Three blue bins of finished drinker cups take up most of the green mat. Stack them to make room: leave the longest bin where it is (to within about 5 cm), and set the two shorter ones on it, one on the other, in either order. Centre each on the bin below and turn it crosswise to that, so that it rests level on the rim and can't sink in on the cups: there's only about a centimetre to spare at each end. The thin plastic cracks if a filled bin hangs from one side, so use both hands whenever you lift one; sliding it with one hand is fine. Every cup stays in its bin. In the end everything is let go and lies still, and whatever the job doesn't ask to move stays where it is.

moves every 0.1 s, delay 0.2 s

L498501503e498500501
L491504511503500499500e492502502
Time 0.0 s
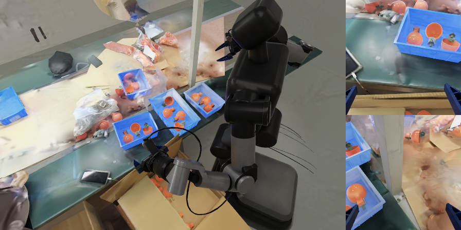C554 R572720535419558500500500600102e671676484 L467723355443560557572504569102e567706324

L483509523505501497500e483503505
L476513535506502496500e474504508
L471516546507502496500e468503511
L469521555506503494500e463502513
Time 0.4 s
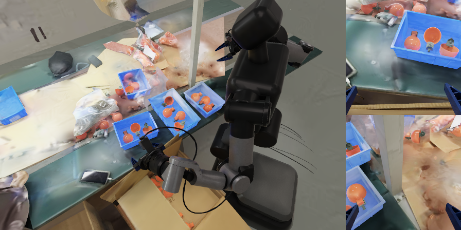C554 R572720535419558500500500600102e671676484 L462726362445558560572498569102e562707325

L470524561504504493500e459499516
L470525564502504494500e457497518
L472528563499503495500e457494520
L475529558495503496500e457490521
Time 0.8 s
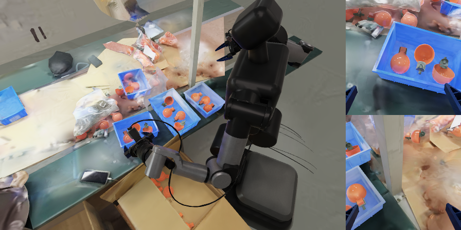C554 R572720535419558500500500600102e671676484 L449736384452558566574487566102e547707330

L476528550492503497500e458486522
L476525541490503500500e460484522
L475522530489502502500e465482521
L474518518488500504500e469481519
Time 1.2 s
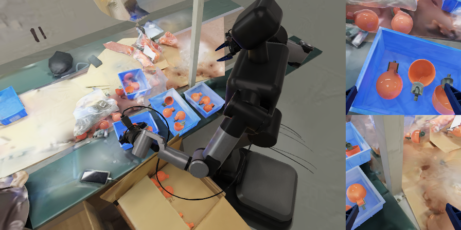C554 R572720535419558500500500600102e671676484 L438748405457565562575487565102e529703338

L472513509488500505500e473481516
L474508502489500506500e477482514
L476503497491499506500e483484511
L481501496493499505500e488488508
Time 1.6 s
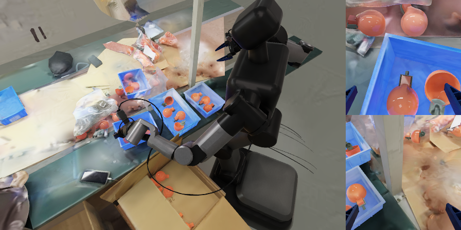C554 R572720535419558500500500600102e671676484 L427756411453572551575502566102e517696345

L488499497495500503500e492493506
L495499499e497497503
hold
hold
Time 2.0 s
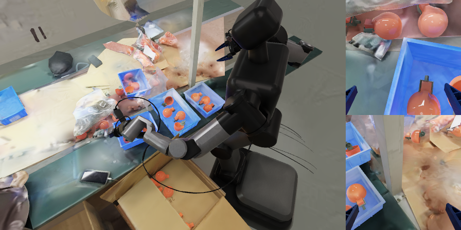C554 R572720535419558500500500600102e671676484 L420756410449574544574512566102e513691348

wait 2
R497504496500499500500e498503500
R488514484498495499500e493513501
R476525466497490499500e486526503
R463531450496485499500e477536503
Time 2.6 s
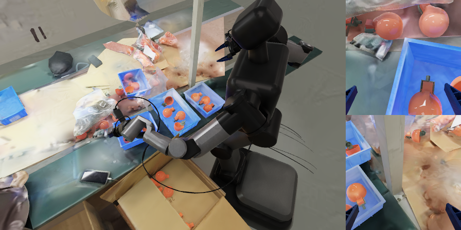C554 R570723532420559498498501600102e668679484 L420756410449574544574513566102e513691349

R453533437496480499500e469542505
R444528428498477500500e460545506
R441521423500475501500e454544505
R442512421503474502500e449540505
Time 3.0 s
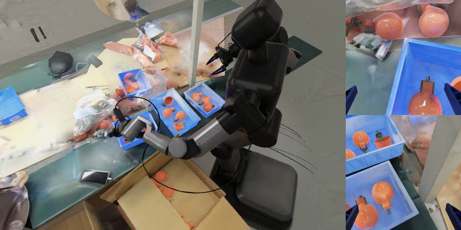C554 R554738509426562475472505596102e657693486 L420756410449574544574513566102e513691349

R446504426505475502500e447534504
R453496433506477503500e449527503
R462492444507480504500e455520501
R472491458507485504500e465513500
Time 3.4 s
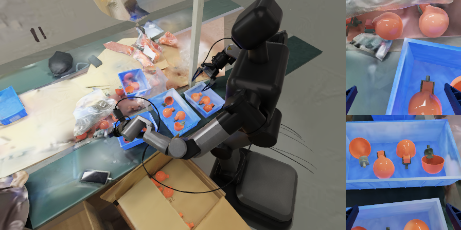C554 R534742479438565456441498580102e639707487 L420756410449574544574513566102e513691349

R483493475504491503500e479507500
R493496489501497501500e491503500
R498499497
hold
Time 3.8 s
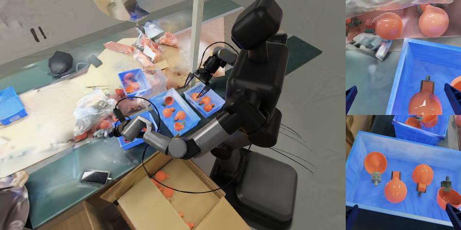C554 R527740468442565452430491571102e628712487 L420756410449574544574513566102e513691349

hold
hold
R497499497500499501500e497501501
R489499490500496502500e489502504
R478500480501492503500e477503508
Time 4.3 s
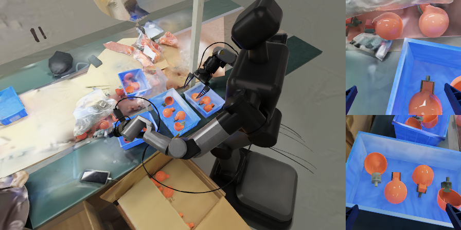C554 R527740467442565451430490571102e625712487 L420756410449574544574513566102e513691349

R468500470502488504500e466503511
R463500461504485505500e458501513
R461501455507483506500e451498513
R462504450510480506500e446494513
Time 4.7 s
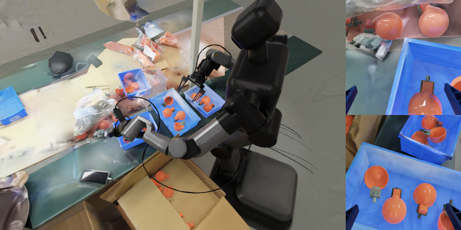C554 R515740455446564445421484559102e614712490 L420756410449574544574513566102e513691349

R464507450513478506500e442489513
R467512454517478507500e441483511
R469516463520479508500e442478509
R472519474523480508500e445473507
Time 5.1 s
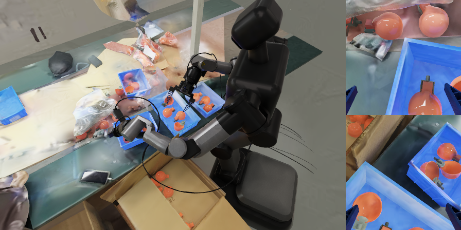C554 R500743435456569442410468529102e592708494 L420756410449574544574513566102e513691349

R472520488525482508500e448470504
R471519500526483509500e454468502
R470516511526486510500e460468500
R471511518524489509500e468470499
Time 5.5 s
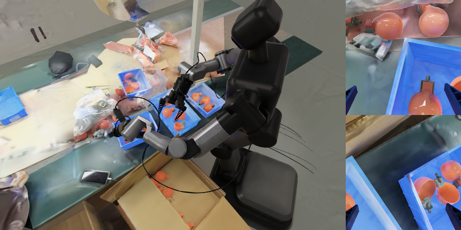C554 R489750427460581457412452491102e571697495 L420756410449574544574513566102e513691349

R474506521520491507500e475474499
R478502519515494506500e482480499
R486500513509497504500e490488500
R494500506504499502500e496495500
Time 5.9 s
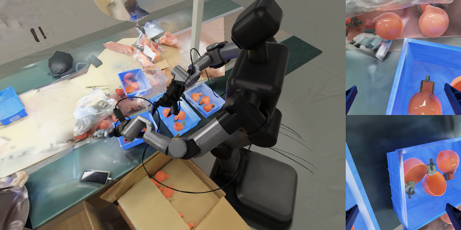C554 R479753433456586474420449468102e561688495 L420756410449574544574513566102e513691349

R498500503
R500501502
R499500502
R499500502
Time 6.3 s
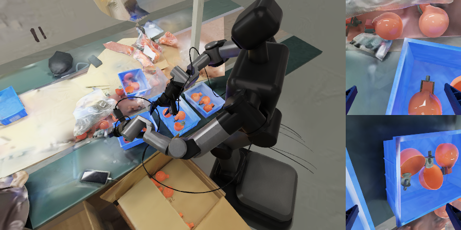C554 R476753435454586478423448463102e558686494 L420756410449574544574513566102e513691349

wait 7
R499506498500500499460 L499504498500500500460
R497511495500500499460 L498508495501500500460
R498511493499499500460 L498508495501499500460
R498511493500499500460 L497508494500499500464
R499513494500500500464 L497510494500500500477
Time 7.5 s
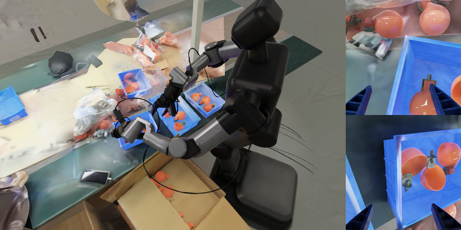C554 R475756435454586477422449463062e558686493 L420758409449574544575512565062e513692349

R499511492500500500480 L497508495500499500491
R499511494500500499494 L497506496
R499511494 L497506497
R499510495 L498507497
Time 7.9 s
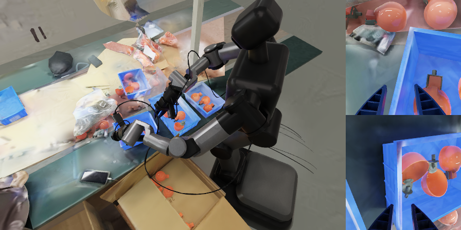C554 R474760432454586477423449463020e557687489 L419762406449574543574513566032e513692351

R499509495e496497495 L498505498
R499508495e495496496 L498504497
R498506496 L498504498
R499506496 L498504498
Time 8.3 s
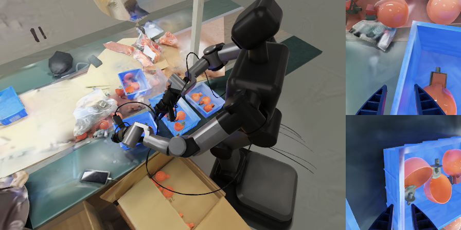C554 R473764431454586477422449463020e557688487 L418765405449574543574513566032e512692352

R499506496 L498503499
R499505496 L498502499
R500505496 L498502499
R500504496 L499502499
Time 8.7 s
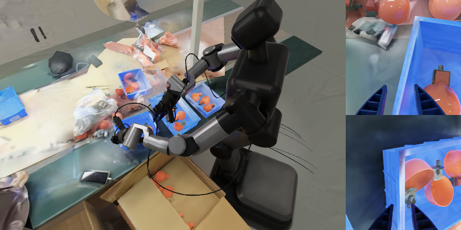C554 R472766430454586477422449463020e556687485 L418767405449574543574513566032e512693353

R500504497e496495498 L499502500
R500504497e495494498 L499502500
R498503500 L498502500
R499503500 L498501500
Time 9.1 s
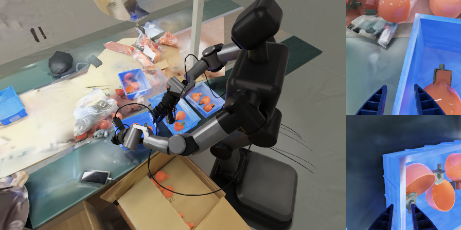C554 R472767429454586477422449463020e555687484 L418768404449574543574513566032e512693354

R500503497 L499501500
R500503496 L499502499
R499504497 L499502499
R499504497 L498502500
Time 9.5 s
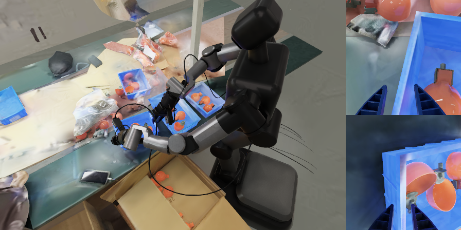C554 R471768430454586477422449463020e554686483 L418769404449574543574513566032e512693355

R500504497 L498501500
R500503496 L499501500
R500503496e496495497 L499501499
R500502497e496495499
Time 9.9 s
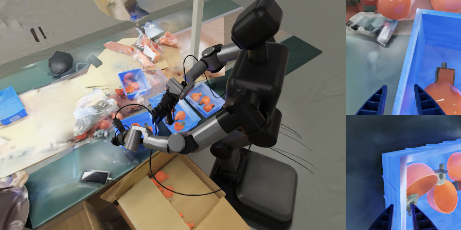C554 R471770429454586477422449463020e554686482 L417770404449574543574513566032e512693357

hold
hold
hold
hold
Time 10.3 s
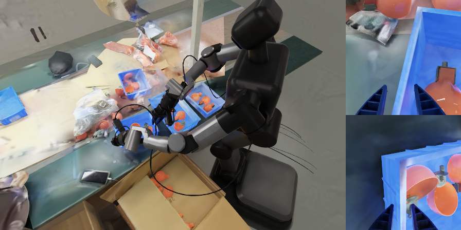C554 R471770429454586477422449463020e553685482 L417771404449574543574513566032e512693357

hold
R501500499500500500480 L500500500501500500468
R501500499500500500480 L500500500501500500468
R500499499500500500491 L500500500500500499484
R500499499500500500491 L501500501500500499487
R500499499500500500491 L501500501500500500487
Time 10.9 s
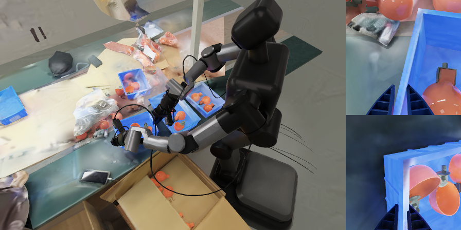C554 R471771429454586478422449463009e553685482 L417770404449574544574512566013e512693357

R500498498 L501500500500500500488
R502493500 L504495500
R505488501499498501491 L506490501500499500490
R505485501e499489516 L507488500
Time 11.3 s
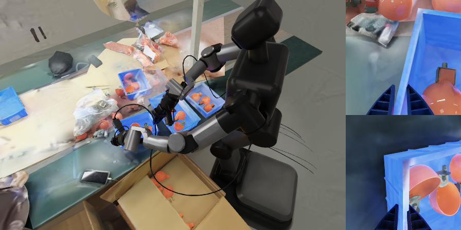C554 R472770429455586478422450463009e553684483 L418769404449574544574512566013e512693355

R505485501499498500491e498488514 L508489500499499500490
R505485501500497500491 L508489498
R503487500 L506491499500499501490
R501492498 L503496498
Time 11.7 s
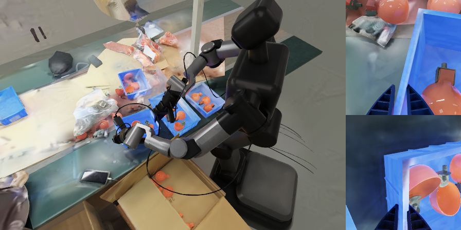C554 R474765431455586477423450461009e553682488 L421764405448574543573512568013e514693349

R500496497 L501500498
R499496497
R498496497
R498497497
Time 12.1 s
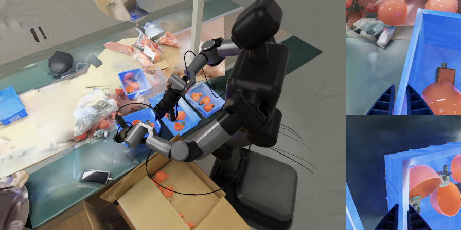C554 R475764432455587477423450461009e553681490 L421763405447574543572512568013e515694347

R498497497
R498497497
R499497497
R499497497
R499497497
R499497497
R499497497
R499498497
R499498498
R499499498
R500499498
R500499498
R500499498
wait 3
R502494501500498501491 L503495501500499499490
R504489504 L506490501
R505488506500498500491 L507486502500499501490
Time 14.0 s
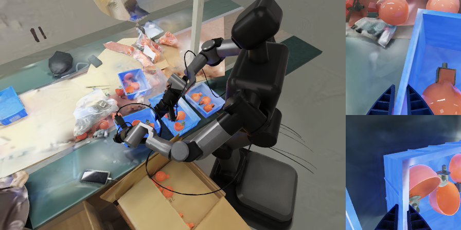C554 R475763431455586476423449461009e553681490 L421763404447574542572512569013e515694346

R505488506500497500491 L508487502500498501490
R505488507 L508487502500498500490
R503492505 L505490502
R504492505501498500491 L505490502500499501490
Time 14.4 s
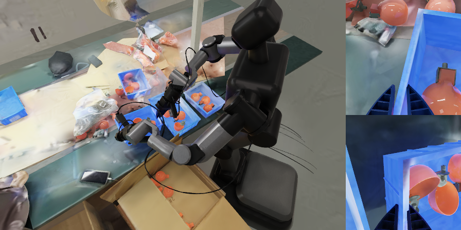C554 R477758433456586474425449458009e554678495 L425758405446574540569512571013e517694342

R506490507 L508489502
R506488507500498500491 L508487503500499501490
R505489507 L508488502500498500490
R505489507500498500491 L508488503
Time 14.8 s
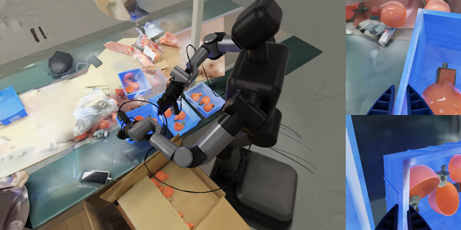C554 R479754435456586473426449456009e555676499 L427754405445574539568512573013e518694340

R504492505 L506491502
R506494507 L507492504500499501490
R509494508 L510493505
R511494508500499500491 L511492507
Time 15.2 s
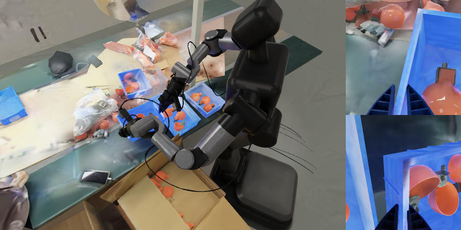C554 R481750437457586472427448455009e556674503 L430750406444574538566512574013e520694338

R511495508 L511493506
R511495508 L512492506
R507497506 L508495504
R508499507 L508496506
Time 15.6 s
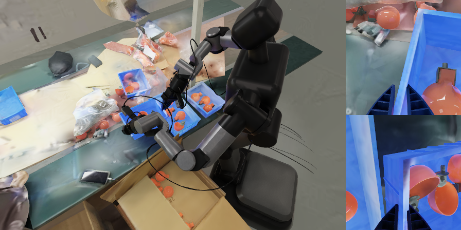C554 R486747440457586471428448454009e559672508 L435747408444574537565512575013e521695336

R511500509 L511497508
R513500510 L513498509499500500490
R513501510 L513499509
R513501510 L513498509
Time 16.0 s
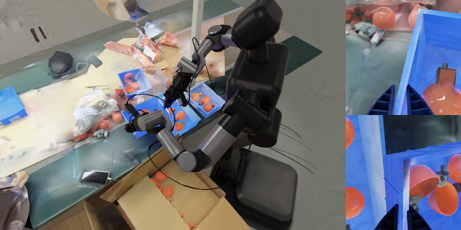C554 R489746442457585471428448454009e561671511 L438746410443574537565513575013e522695336

R510501507 L510499506
R510501508 L510499507
R512502509 L512499508
R513502510 L513500509
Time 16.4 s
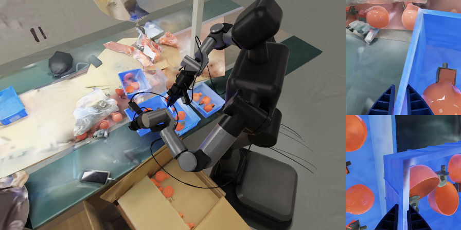C554 R493745445457585471428448454009e565671515 L443745413443574536565513575013e523697337

R513502510 L513500509
R513502510 L514500509
R510502508 L510500507
R510503508 L510500507
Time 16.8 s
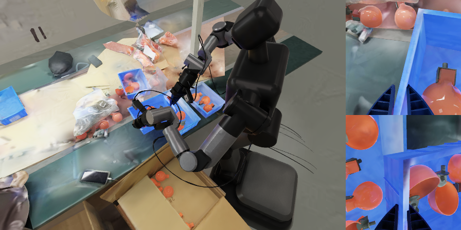C554 R498745448457585471428448454009e569670518 L447745416443574536565513575013e524698338

R512503509 L512500508
R514503510500500500491 L514501509
R514503510 L514500509
R514503510 L514500509
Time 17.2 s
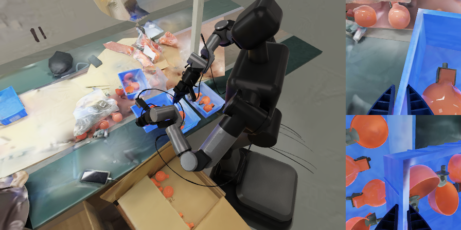C554 R502745451456585471428448454009e573670521 L452745419443574536565513575013e526700339

R510503507 L510501507
R510503507 L510501507
R512503509 L512501508
R514504510 L514501509
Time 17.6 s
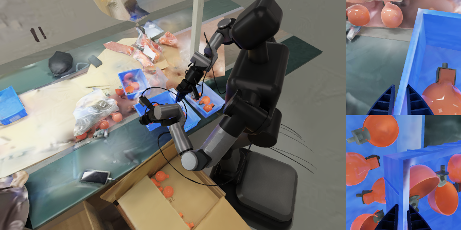C554 R506745454456585471428447454009e577669525 L456745422443574536565513575013e527702340

R514504510 L514501509e498499502
R514503510 L514501509e496498502
R510503507 L509499507
R510503507 L509499508499500501490
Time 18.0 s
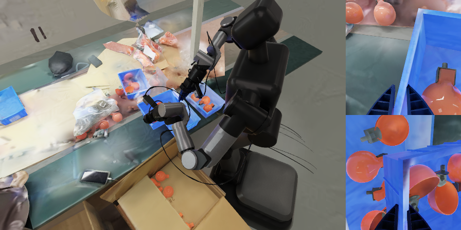C554 R511746457456585471428447454009e582668527 L461746425443574536565513575013e527703341

R512503509 L512500509
R514504510 L514501510e495498503
R514504510 L513500510e493495502
R513503510499500500491 L512499510
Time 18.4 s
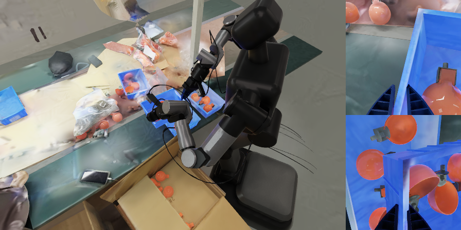C554 R515746460456585471428447454009e586666529 L465746427443574535564514576013e527704343

R510503507 L509499508
R510504507 L509500508
R511504508 L510500508e493495503
R511504508 L511500509e490493502
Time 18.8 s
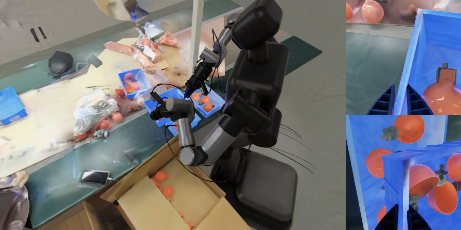C554 R519746463456585470429447455009e591664532 L469746431443574535564514575013e526703344

R510503507 L509499508
R509503507 L508499507
R509503506 L508499507
R508503506 L507499506e491493503
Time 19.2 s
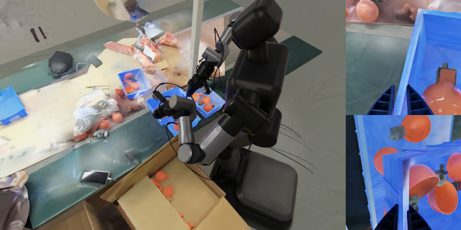C554 R522747465456585470428447455009e595663533 L472747433443574535564514575013e524702345

R508503505 L507499506e489491502
R506503504 L505498505
R506504504 L505500505
R505504504 L505500505
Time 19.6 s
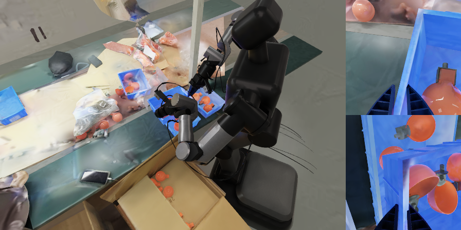C554 R525747467456585470428447455009e597662534 L475747435443574535564514575013e522701346

R506504504 L505500505
R505504504 L504500505e495496502
R505504504 L504500504e494495502
R505503503 L504500504
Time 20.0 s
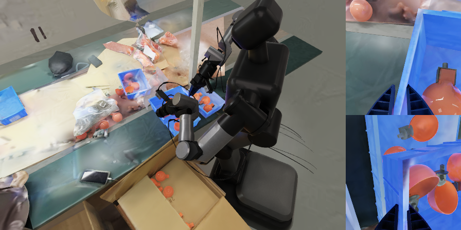C554 R526748468456585470428447455009e599661534 L476747436443574535564514576013e522701347

R504503503 L503500504
R503504502 L502500503
R503505502 L502501502
R503506502 L502502503
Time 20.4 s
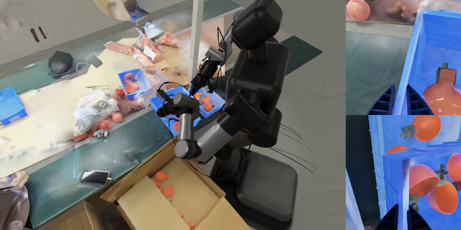C554 R527748469456585470428447455009e600661534 L477748436443574535564514575013e521700347

R503506502 L502503503
R503506502 L502503502
R503507502 L502503502
R503507502 L502503502
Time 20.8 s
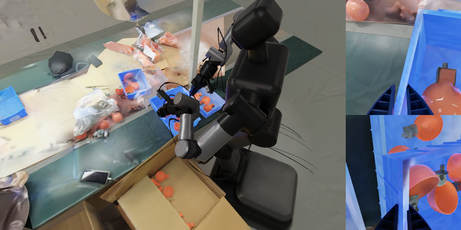C554 R527749469456585470429447455009e600661534 L477749437443574535564514575013e521700348

R503506501 L502502502
R502504501 L502501501
R502503501 L502500501
R502503501 L501500501
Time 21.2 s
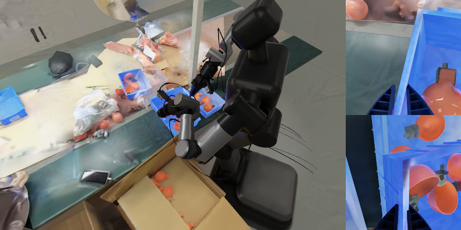C554 R528750469456584470429446455009e601662534 L477750437443574535564514575013e522701348

R502503501 L501500501
R502503501 L501500501
R502503501 L502500501
R502503501 L502500501
R502502501
R501501501
R501501501
hold
R501501501
R501501501
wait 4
R501501501500500500523 L500500501500500500520
R501501501500500500523 L500500501500500500520
R500500502501500500517 L499500500500500500514
